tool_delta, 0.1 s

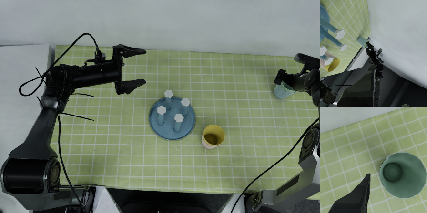R 499 830 438, 16 89 43, 93 1 -36, 99. L -54 639 391, 89 28 36, 3 -83 56, 90. Camera 945, 0 92 38, 100 0 0

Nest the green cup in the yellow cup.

R506500508500503500501 L500500500500500500501
